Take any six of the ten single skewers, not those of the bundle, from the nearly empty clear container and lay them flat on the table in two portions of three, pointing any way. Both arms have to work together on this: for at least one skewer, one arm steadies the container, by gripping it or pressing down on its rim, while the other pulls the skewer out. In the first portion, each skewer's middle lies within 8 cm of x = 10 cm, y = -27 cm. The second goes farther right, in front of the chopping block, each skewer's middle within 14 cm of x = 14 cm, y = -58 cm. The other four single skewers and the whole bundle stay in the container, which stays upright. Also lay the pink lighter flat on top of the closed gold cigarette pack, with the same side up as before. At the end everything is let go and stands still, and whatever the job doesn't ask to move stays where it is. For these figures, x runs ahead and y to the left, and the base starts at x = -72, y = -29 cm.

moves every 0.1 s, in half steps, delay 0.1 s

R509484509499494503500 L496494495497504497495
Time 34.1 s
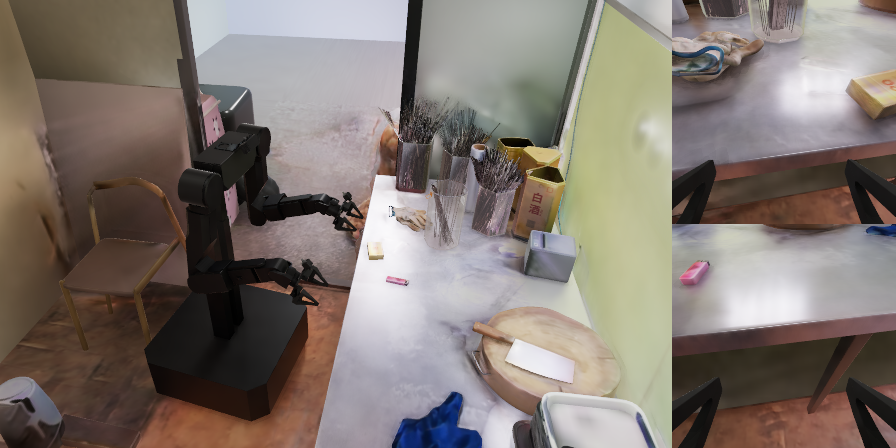C535 R487800577587541471469500405099e374807602 L523800685587540470468497405099e417808734

R522458516498490501500 L494486494495508491494
R531434523496486499488 L490478489492514488482
R539414529495482497488 L484476491491516486486
R541410528494480496494 L484478495493514485493
R539416529493482498492 L483478493493514485486
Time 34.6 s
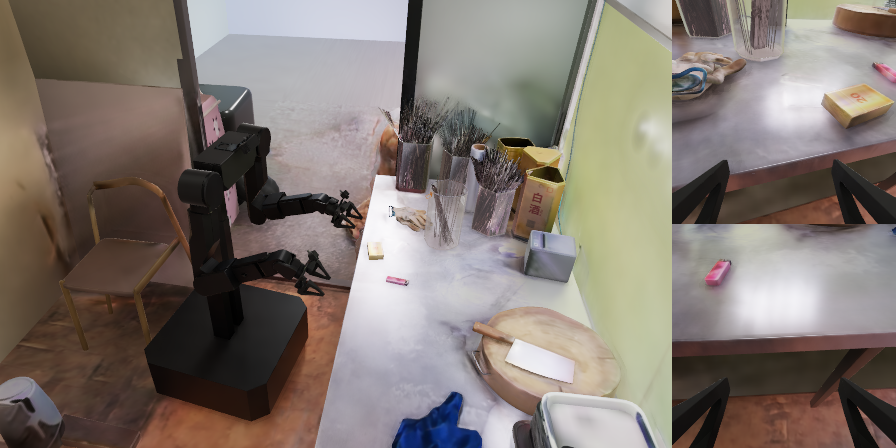C535 R491794583586547481479498402087e381807599 L522796681586529458458494409079e416807736

R537418528494482500492 L484476491493516485486
R539416533495480497495 L482476491493516485493
R537416528493482498492 L483476493493516485487
R535420530494480500492 L482478489491516486486
R536418532496480499495 L484478491493516485492
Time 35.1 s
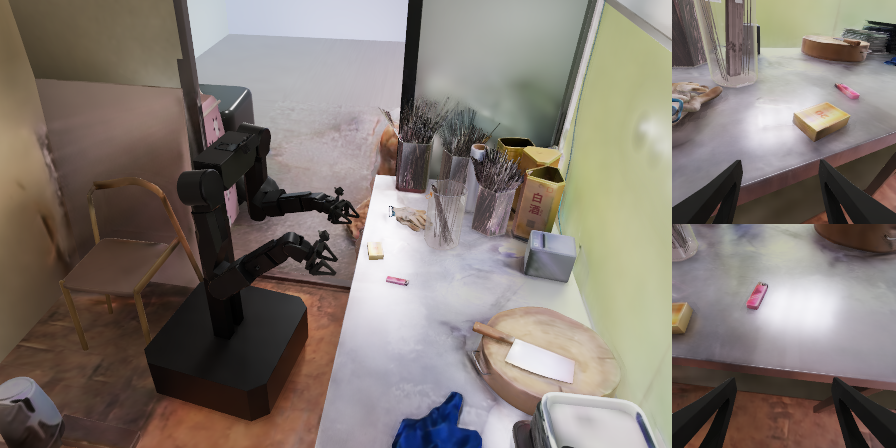C535 R499778591586551494495496400073e397804591 L518789677582514444445493417054e415806742

R535420528494482500491 L484478489491516486487
R535422530494482500491 L484482489491516486487
R538426532496482499495e577452453 L483486487492516488492
R538428532496482501492e575444447 L483490487494516489486
R536434526493482504492 L485490486494518489486
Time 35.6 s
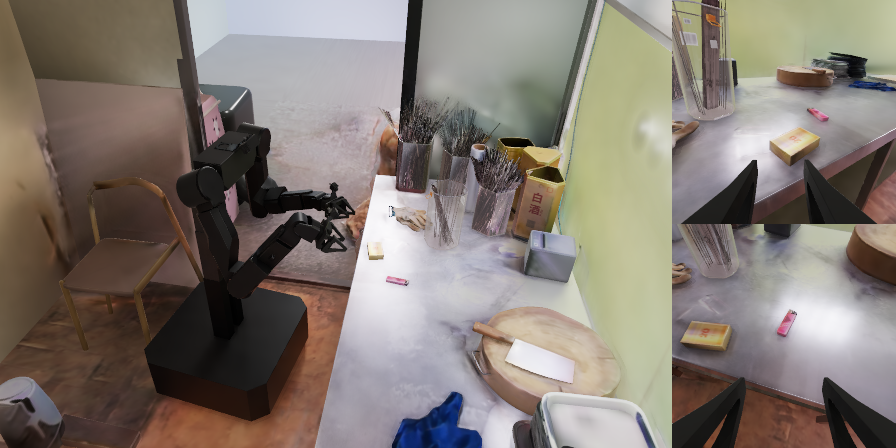C535 R507762600584554507512494401059e415795584 L514780673574497432432494427032e417804746

R535430524495482504495 L487490485492518490493
R537432530495482504491e569428454 L491490486492516488489
R539430533497482503491e567418448 L492486484492516488488
R536434526491482505495 L494484483494516487494
R534438518495486504492 L496488489494512489495
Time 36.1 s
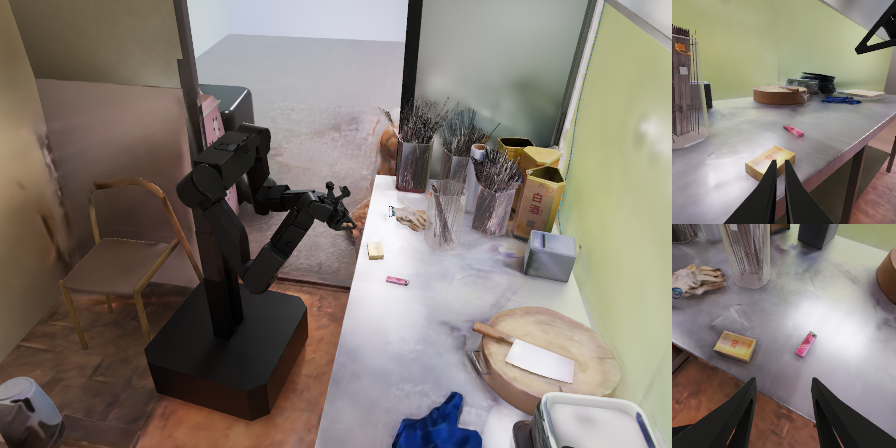C535 R514746609579558520530492405043e432779574 L510775669561483423422498438006e420803750

R530446520495488504492 L500496494496508495495
R525456513495490504495e531422460 L501500496499506498500
R522464508494492502500e523430463 L501500496499504496500
R517470501494496502500 L503498497
R511480501 L504504499
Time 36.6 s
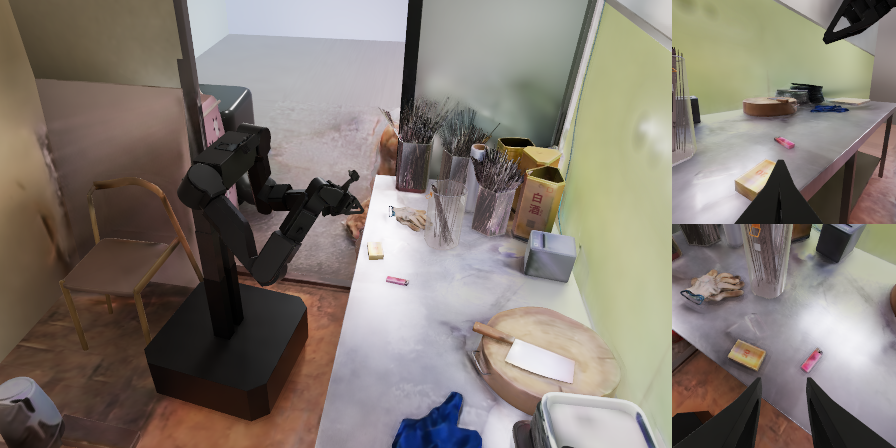C535 R520736614574562526540491409035e441763566 L508773667556477420418500443000e422802751

R510482505500496500500e506454473 L504504499
R509480509e503444465 L504504499
R510478492494500500500 L504504499
R509478495497498499500 L504504499
R509482503498496501500e503454478 L504504501
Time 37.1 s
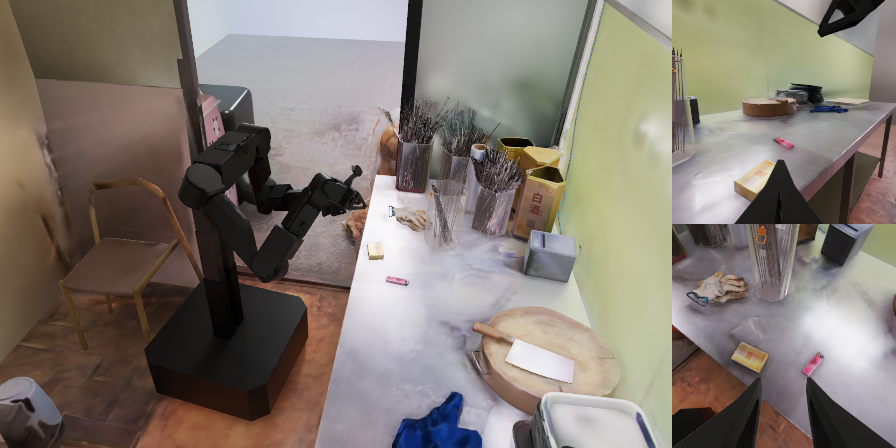C535 R522733615572563528543491410035e442754561 L508773667556477420418500443000e422802751

R508482506e501442472 L503504501
R508480491493500498500
R505488490
R503494497
R501494497
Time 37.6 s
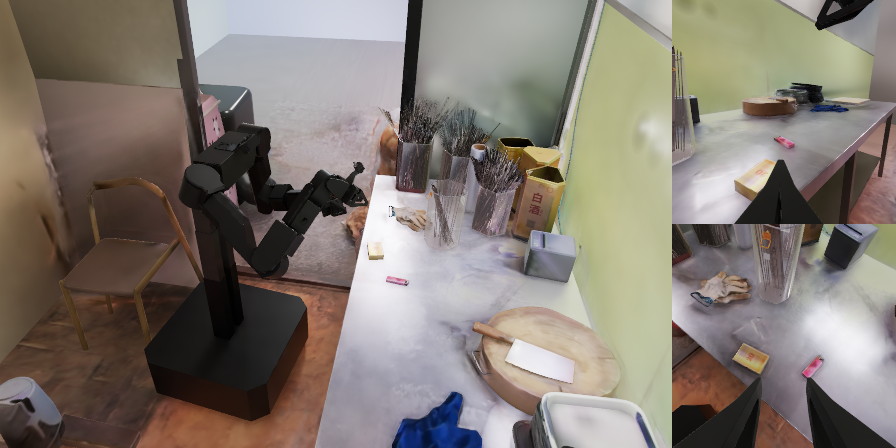C535 R523731617571564530545491411035e443747558 L509773667556478420418500443000e423802751

R501492497
R501492497
R501492497
R501494497
R501496496
Re497490492
hold
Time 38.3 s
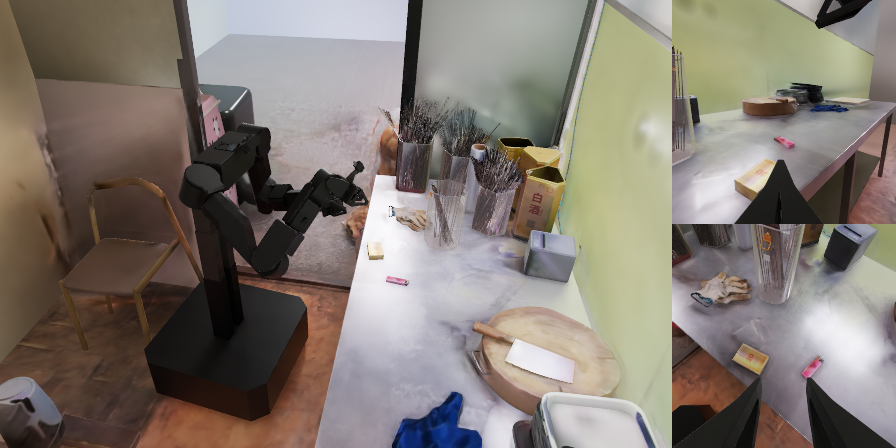C535 R523730617571563530546490412035e443746558 L509773667556478420418500443000e423802751

hold
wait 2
B504502505
B509503508
B514505511
B517506512
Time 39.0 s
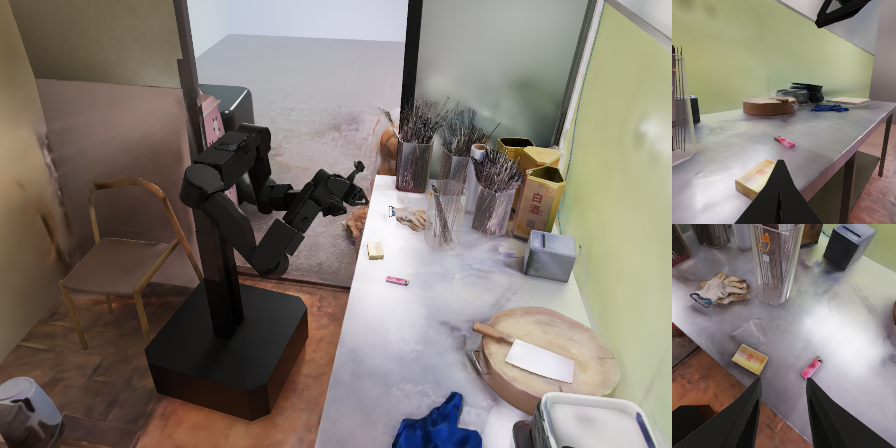C535 R524730617571563530546490412035e444745557 L509773667556478420418500443000e423802751

B519507513
B519508513
B519508513
B519508513
B519508513
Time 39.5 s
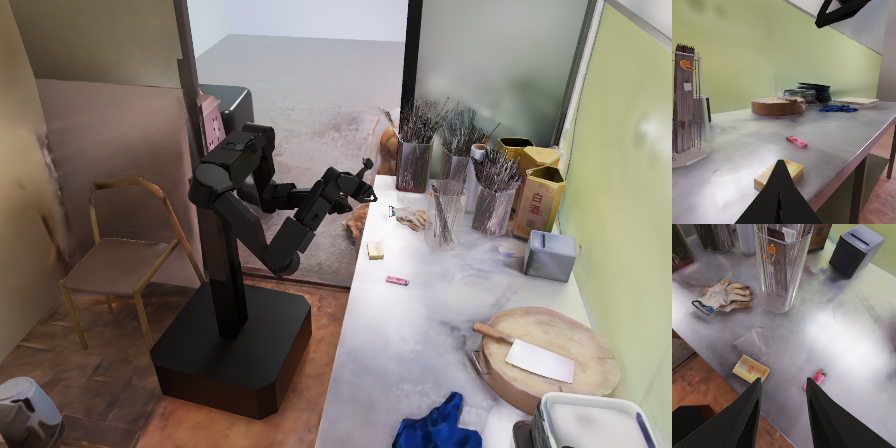C535 R532730622570563532549490413035e453745560 L515773672559478422420500440000e426802753

B519507513
B519507513
B519507513
B519507512
B519508512
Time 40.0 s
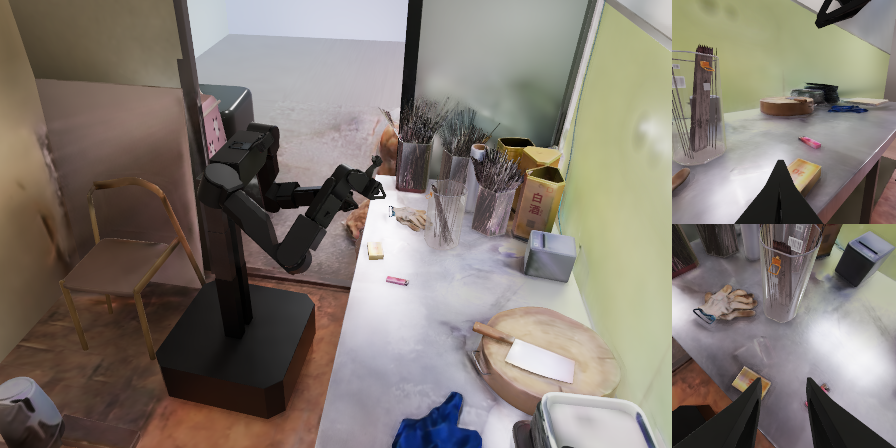C535 R539730627569563534551490415035e463745563 L521773677561478424422500437000e430802755

B519508513
B519508513
B519508513
B519507513
B519507512
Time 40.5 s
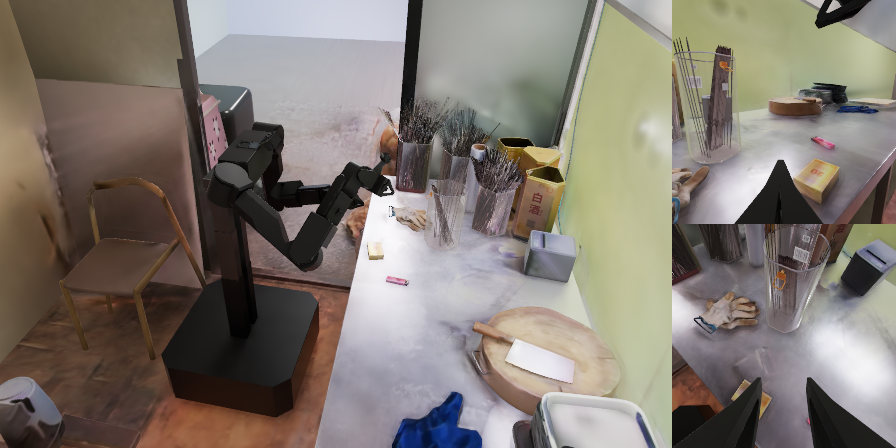C535 R547730633568563537554490416035e473745566 L527773682563478426424500435000e433802757

B519507513
B519507513
B519508513
B519508513
B519508512
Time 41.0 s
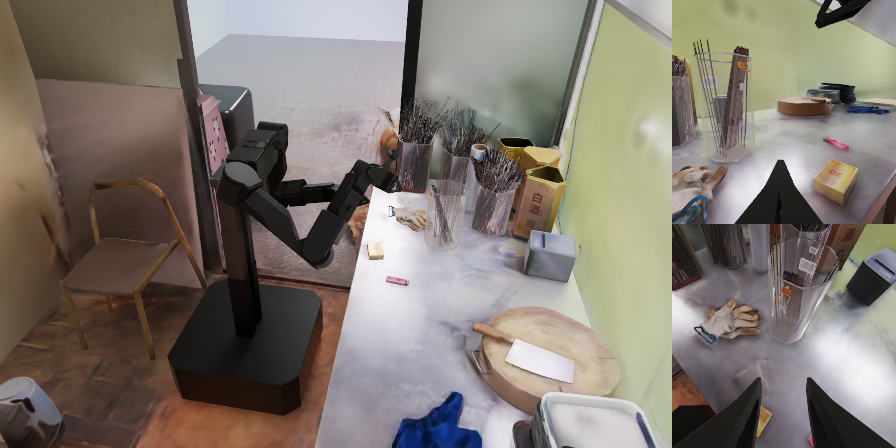C535 R554730639567563539557490418035e482745569 L533773687566478428426500433000e437802759

B519507512
B519507513
B519507513
B519507513
B519508513
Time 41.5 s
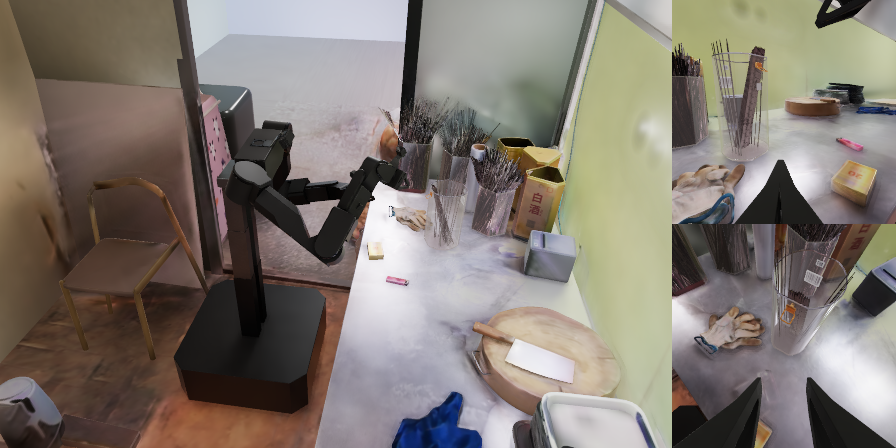C535 R561730645566563541559490420035e492745573 L539773692568478430428500430000e440802761

B519508513
B519508513
B519507513
B519507512
B519507512
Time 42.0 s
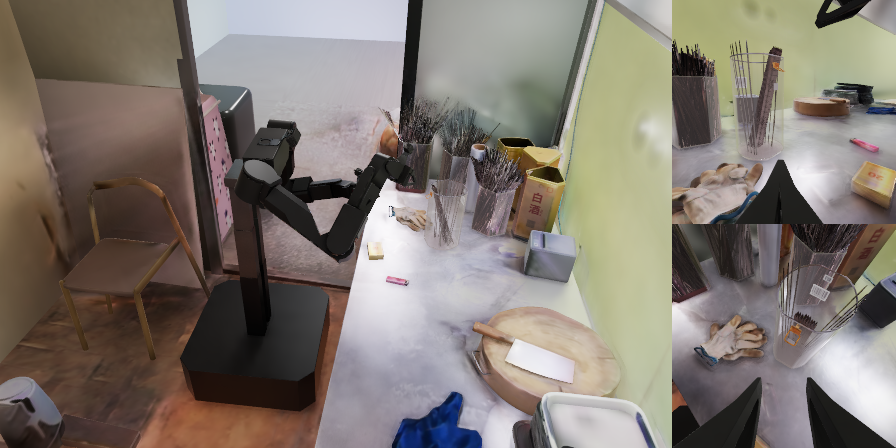C535 R568730651564563543562490422035e501745577 L544773698570478432431500428000e443802764

B519507512
B519508513
B519508513
B519508513
B520507513
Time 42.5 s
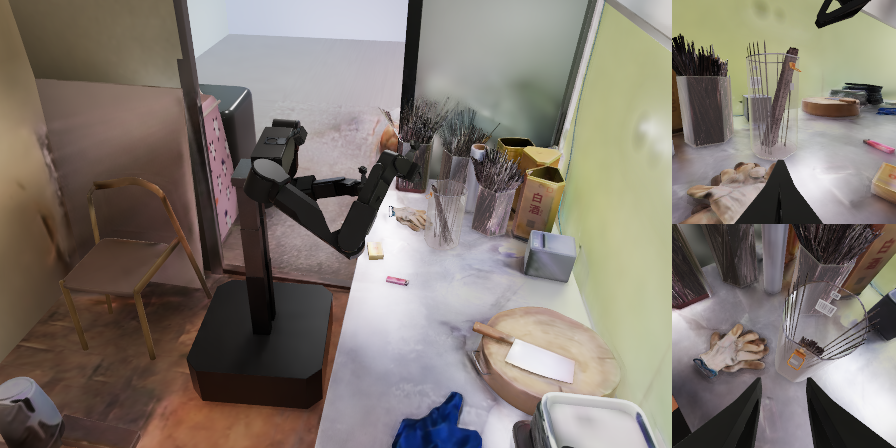C535 R575730658563563545564490424035e510745582 L549773704572478435433500426000e447802766

B520507513
B520507513
B515506509
B510504505
B505502502
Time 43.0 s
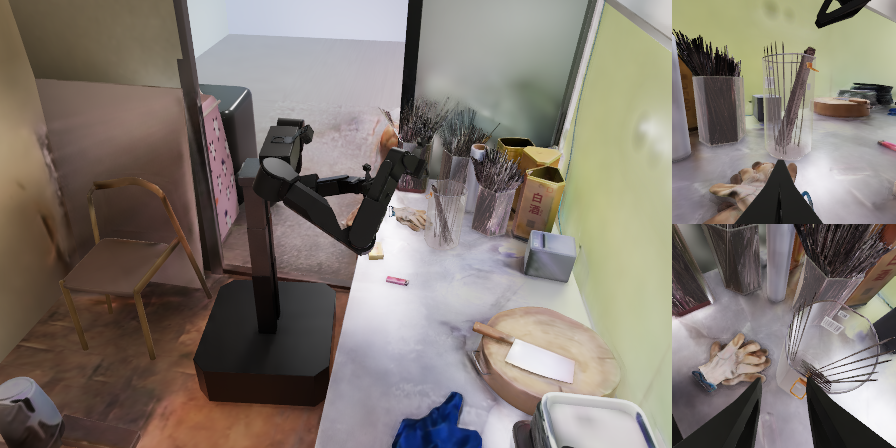C535 R581730664562563547566490426035e518745586 L554773709574478437435500424000e450802769

hold
hold
hold
R516514507502506500493
R533528512502510502493
R543542519498512502493e513488513
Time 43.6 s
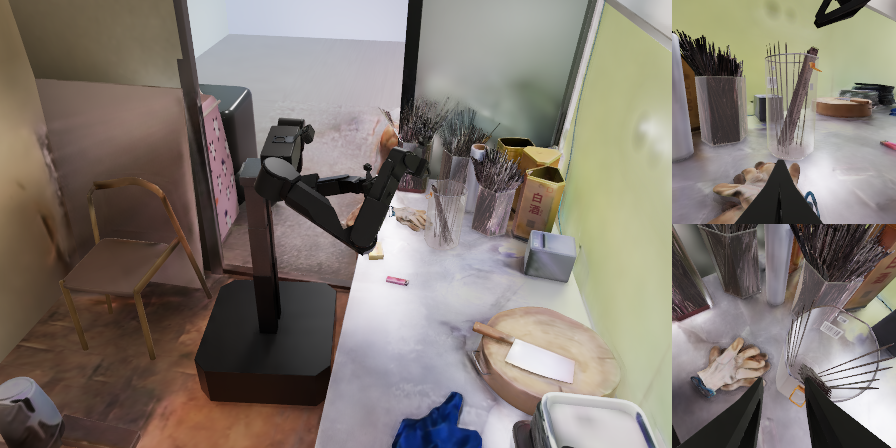C535 R584730665563562546565490424030e520745587 L555773710574478437435500424000e450802769

R542540526500510502500e515480515
R533536516496508502500
R531514512
R527508518
R517508517e511482511
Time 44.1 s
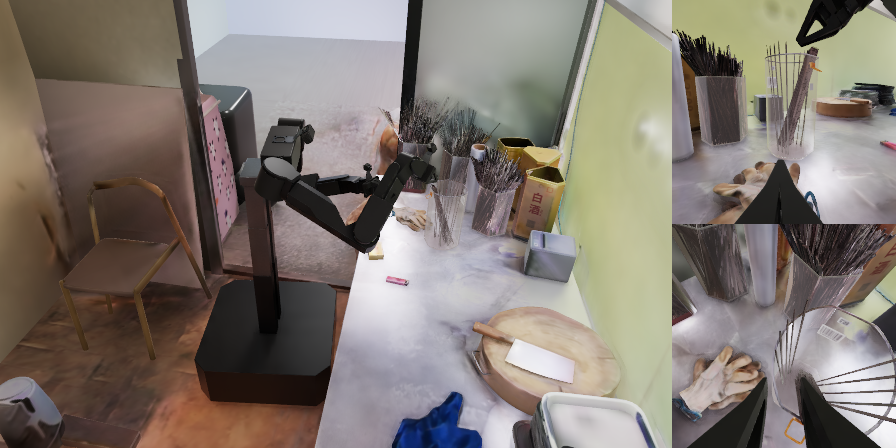C535 R592738668565563542560492420026e522743590 L555773710574478437435500424000e450802769

R517508511e508480504
R514506507
R518508501
R516510505
R510506507
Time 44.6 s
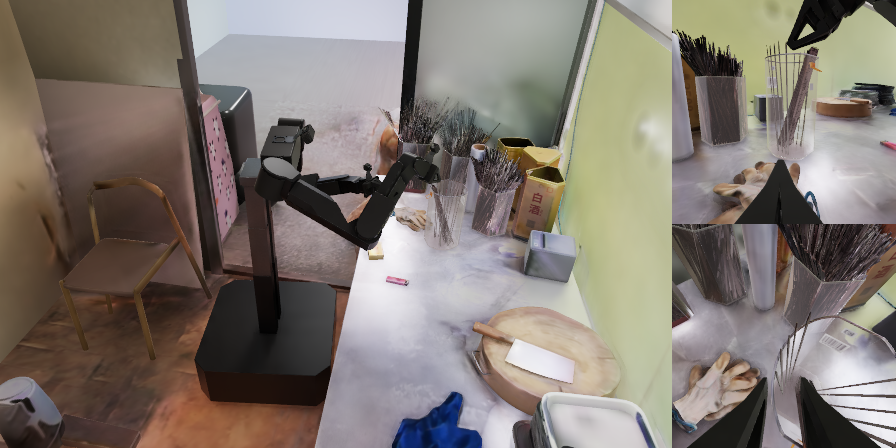C535 R595739670566563542559491420026e524741591 L555773710574478437435500424000e450802769

R509504511
R509504515e508486508
R509504511e506486506
R504502506
hold
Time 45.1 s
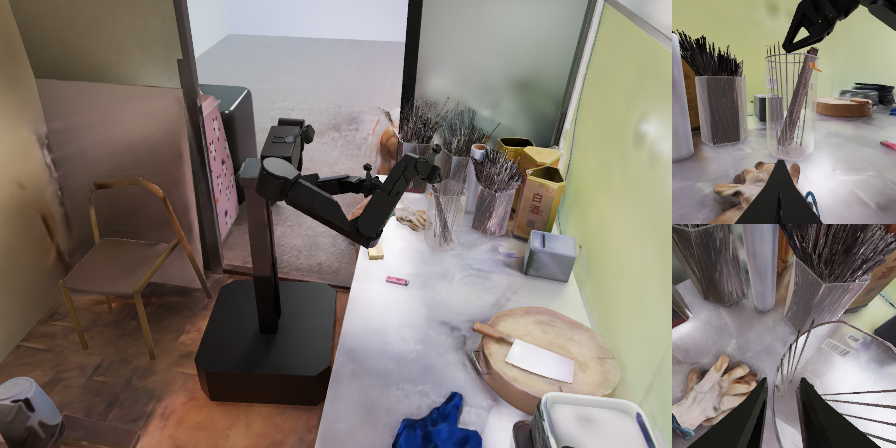C535 R597740672565563542560491420026e525739592 L555773710574478437435500424000e450802769

hold
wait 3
R500498504
R498500504
hold
hold
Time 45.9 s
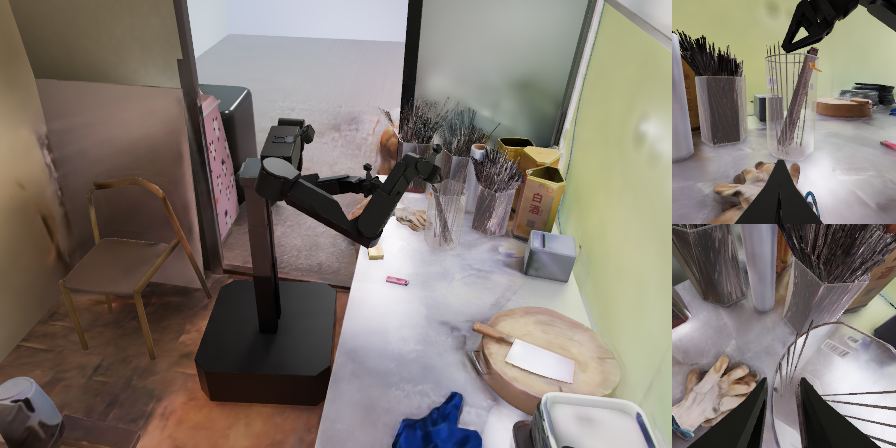C535 R597740672565563542559491420026e525739592 L555773710574478437435500424000e450802769

hold
R498496502
R498492504
R498492504
R498494502
R498500500500500500474
R500500500500500500474
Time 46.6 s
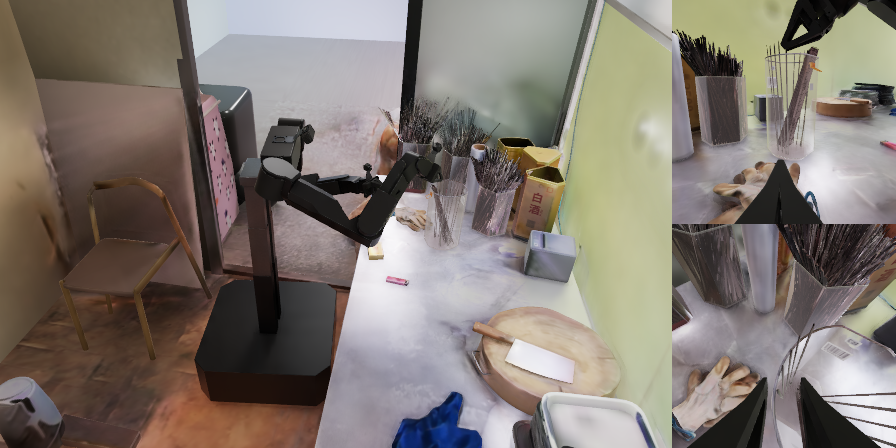C535 R597739673565563542559491420019e525739593 L555773710574478437435500424000e450802769

R500500500500500500488
hold
hold
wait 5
R502490498
R504480494502500502499
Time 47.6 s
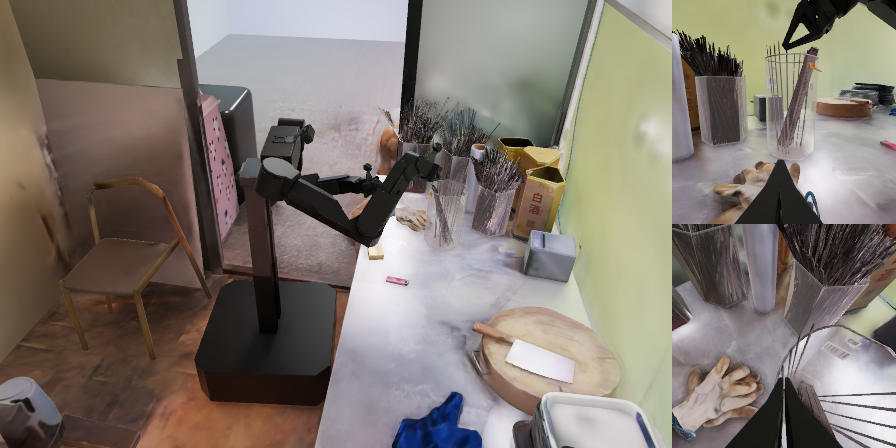C535 R597739673565563542559491420001e525738593 L555773710574478437435500424000e450802769

R505456490506500504499
R509440483508502506499
R515418479508502504499
R515406481510502503499
R515398483510502503499e508428500
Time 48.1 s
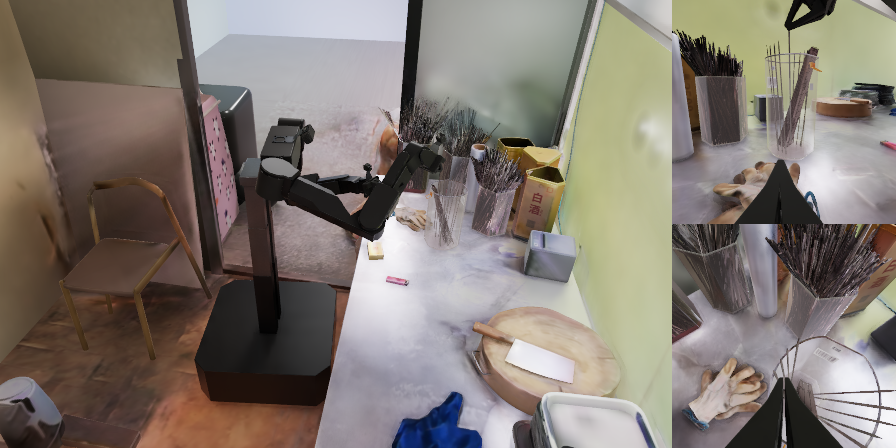C535 R598727670563564544560496420001e526731593 L555773710574478437435500424000e450802769

R511394485508502504499e506418500
R511390483
R509396489
R508398498
R506390500e495406516
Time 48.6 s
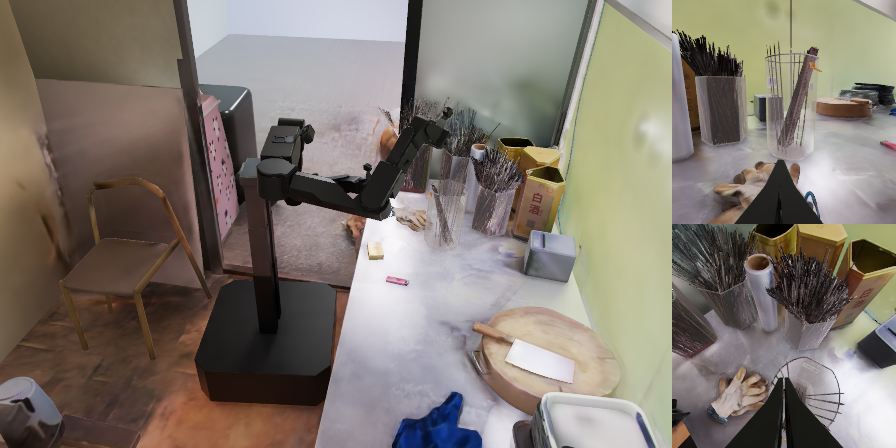C535 R599701669562564546560500420001e528712594 L555773710574478437435500424000e450802769

R506386496e487398515
R511390485
R510400491
R510402497
R508438496e483440519
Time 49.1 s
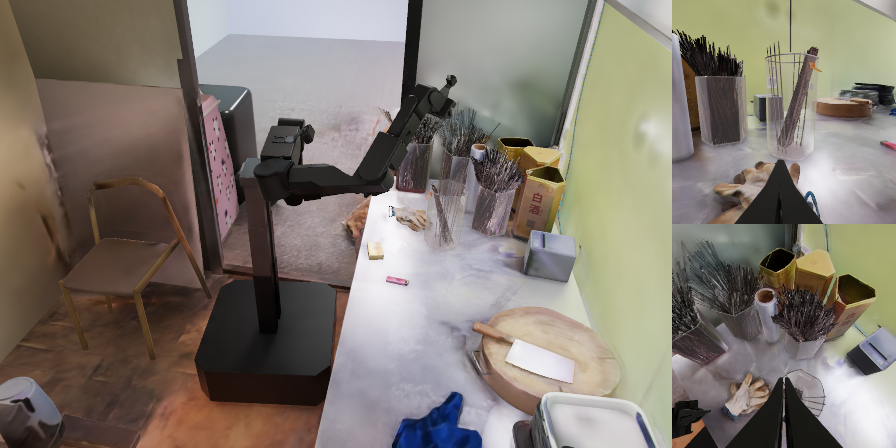C535 R599673669562563547560500420001e526691600 L555773710574478437435500424000e450802769

R508478492e488470503
R509512485
R511518483
R511514483
R507508486
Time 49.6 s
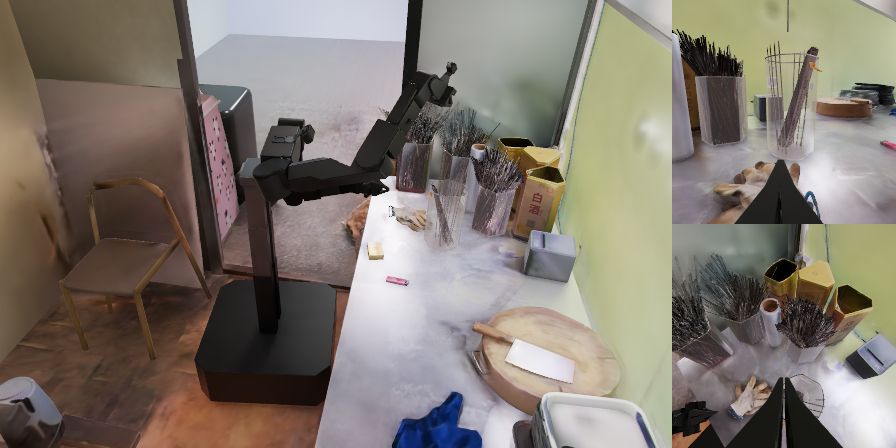C535 R599665671562563548561500421001e524683603 L555773710574478437435500424000e450802769

R505502488
R504502494
hold
hold
hold
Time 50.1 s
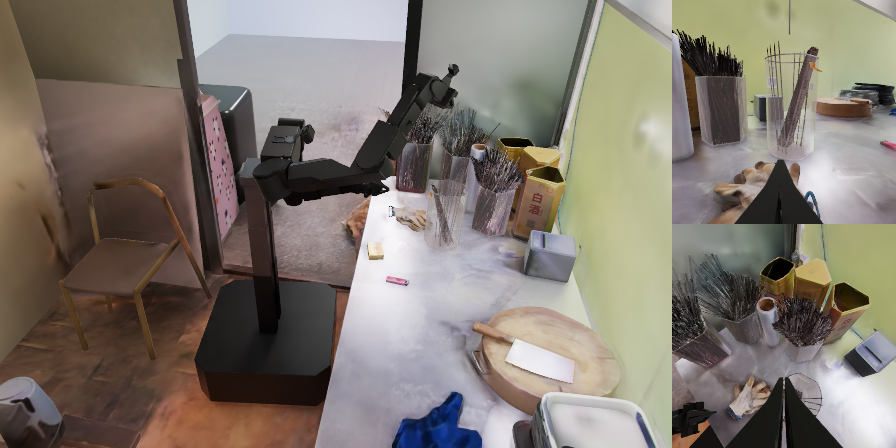C535 R600666669562563547560500420001e524683602 L555773710574478437435500424000e450802769

R495504478498502504499
R491504456497506510499
R488504433497510514500
R488500427497512516499e468470460
R488502425497512516500e462464460
R493492442494512506500
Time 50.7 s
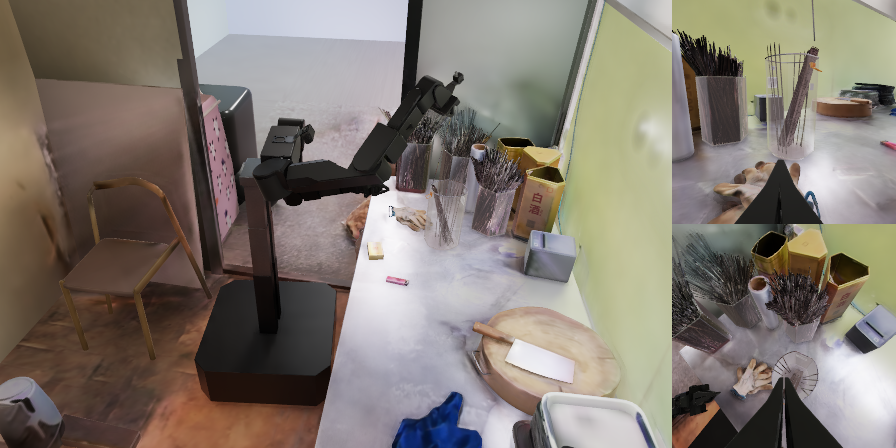C535 R598670657556572542555506417001e521682596 L555773710574478437435500424000e450802769

R490512459497510510500
R488540465495510516500
R490542463495508514500e478488473
R490550465495510514500e478490473
R492562468491512515500
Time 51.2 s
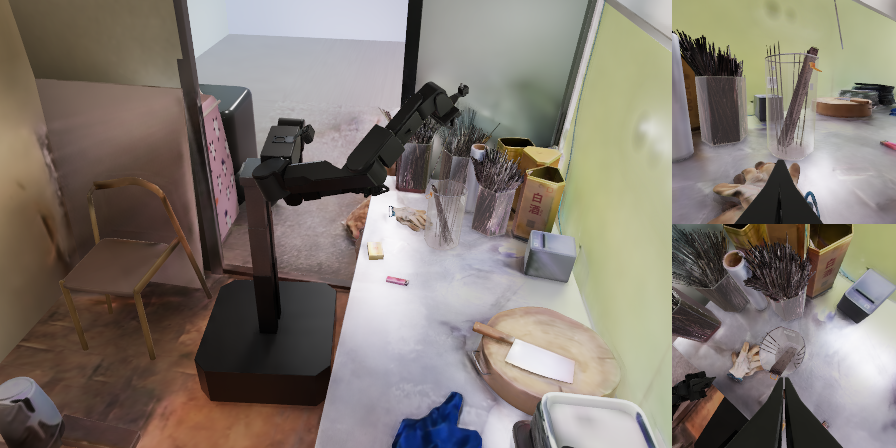C535 R597678644550579535544511411001e516679590 L555773710574478437435500424000e450802769

R485560485493506514500
R488542499495502510500
R492554492495504512500e489494491
R491564485495508516500e487492489
R492574468491512517500
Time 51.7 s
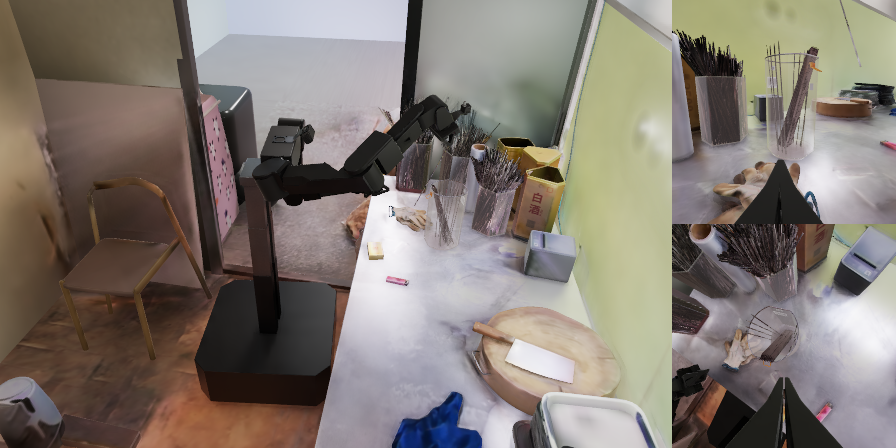C535 R595691640542586528535513407001e514680586 L555773710574478437435500424000e450802769

R491538487497506510500
R490542493497502510500
R489564491495506516500e494494498
R489582481495508520500e494494496
R495550476491508511500
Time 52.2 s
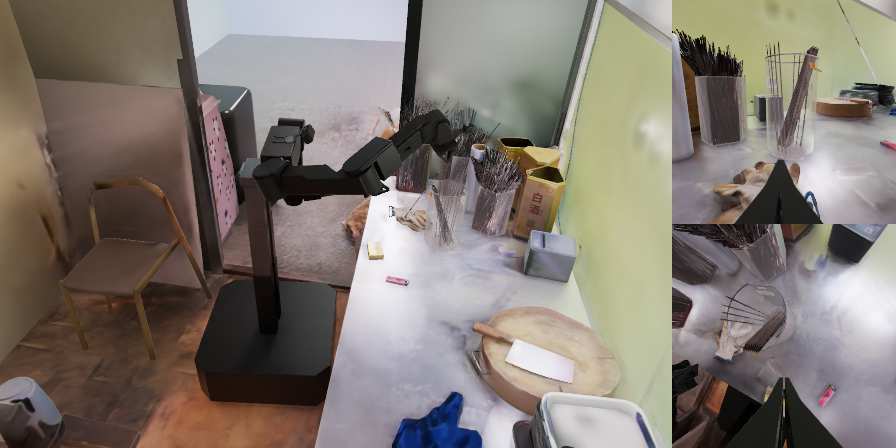C535 R594705634532592523526514404001e513681584 L555773710574478437435500424000e450802769

R493538486497506510500
R491552489497506514500
R489570483495508518500e500498502
R491558487497506514500e496488504
R495552476491508511500
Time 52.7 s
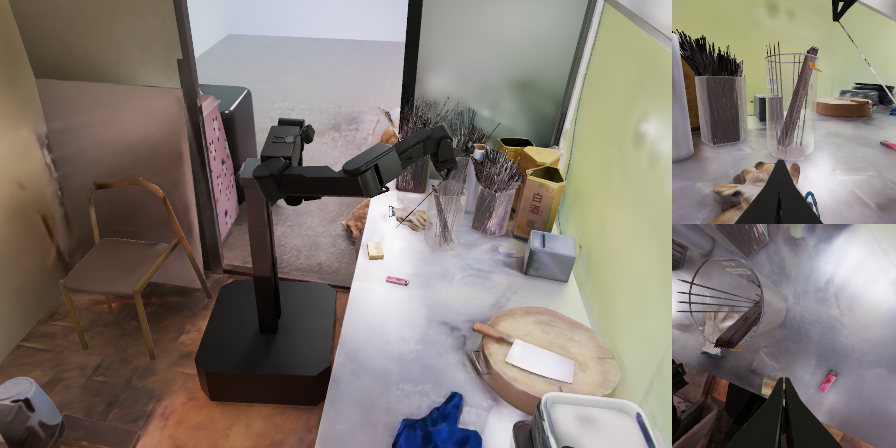C535 R593719629522596518516514402001e513681584 L555773710574478437435500424000e450802769

R493546480497508512500
R493560478497508516500
R495548484497506512500e505494510
R499556480497508514500e507496516
R500556470491510515500
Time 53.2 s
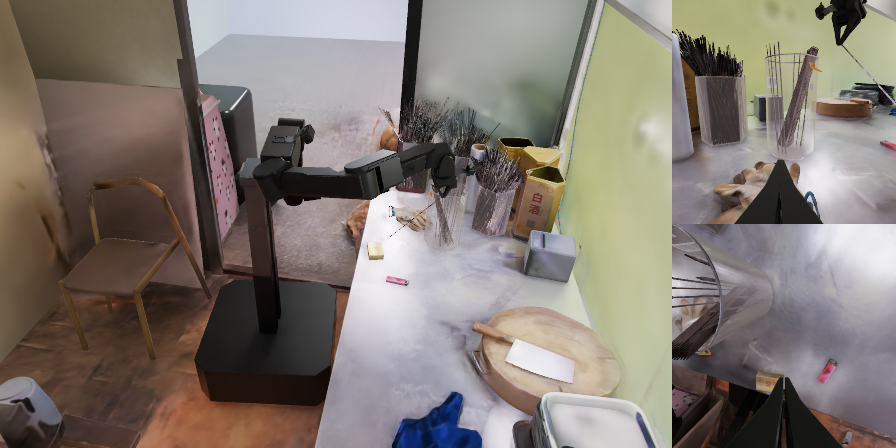C535 R591733624512598514508513401001e515683585 L555773710574478437435500424000e450802769

R504554474495512516500
R502540492499506512500
R502558492497506514500
R502558492497506516500e522516525
R503568486497508518500e526522528
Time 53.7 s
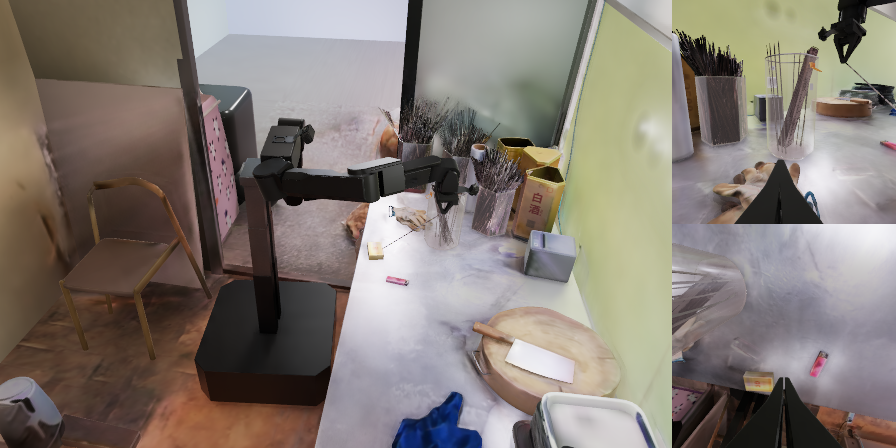C535 R592744617502599510498510401001e517686586 L555773710574478437435500424000e450802769

R503548490495506512500
R504548492497506512500
R503554490497508514500
R505568486495510518500
R502554494497506514500
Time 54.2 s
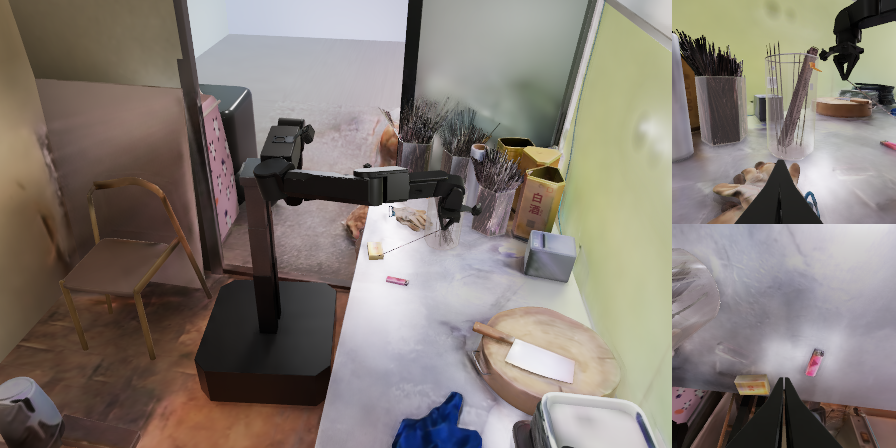C535 R592758610490599508488506401001e522692590 L555773710574478437435500424000e450802769

R506548494497506512500
R503552490497506514500
R507562486497510514500
R504552494499506512500
R504552498496504508500
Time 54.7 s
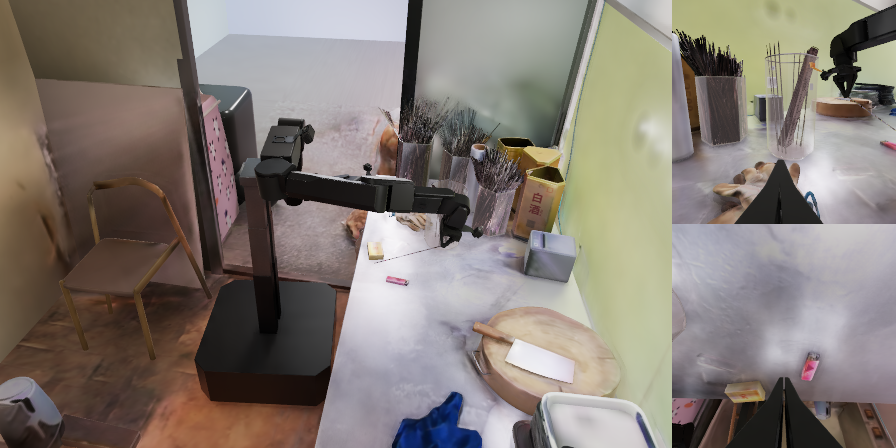C535 R592772605478597507480503402001e527701596 L555773710574478437435500424000e450802769

R506556502
R506568504498502504500e515560515
R498554508e511550511
R503558518
R507556518
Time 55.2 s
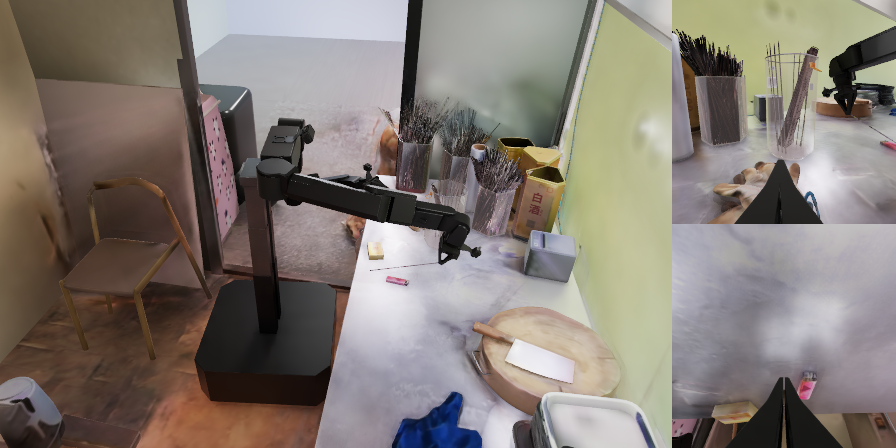C535 R591787601473596506476499403001e530712599 L555773710574478437435500424000e450802769

R509566517
R503552518
R499550516
R507542516
R509528517
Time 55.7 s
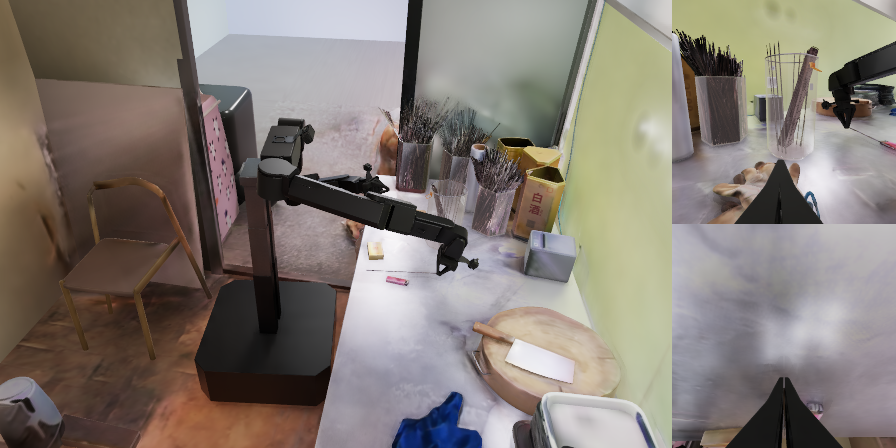C535 R591799601473596506477499403001e532720603 L555773710574478437435500424000e450802769

R505516520
R505502520
R507496518502496498525
R507498520502496498525
R505496520502496498519
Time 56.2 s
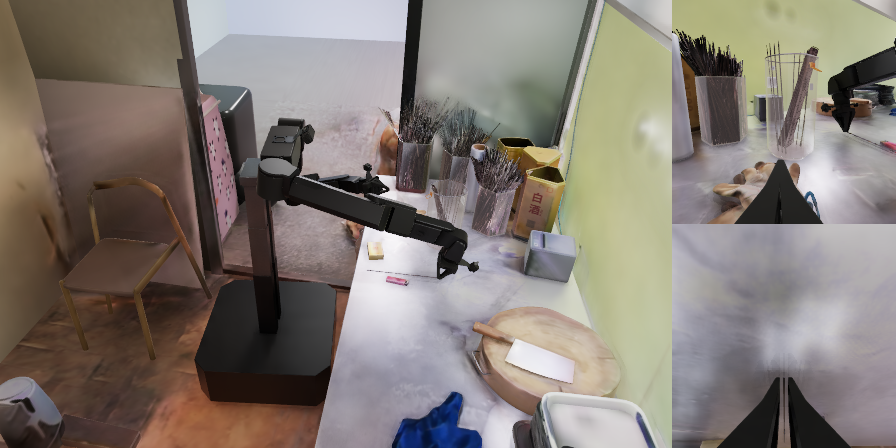C535 R591802601474596506477499403014e532723604 L555773710574478437435500424000e450802769

R505498518
R501500512
R500502508
hold
R500486500
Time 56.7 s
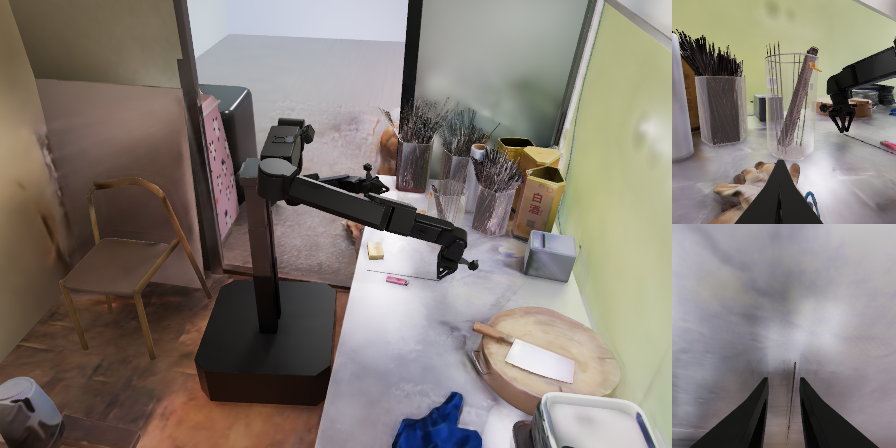C535 R592802603474596506478500402025e532722605 L555773710574478437435500424000e450802769

R500472500
R500448498
R503426488
R501448478
R499482476
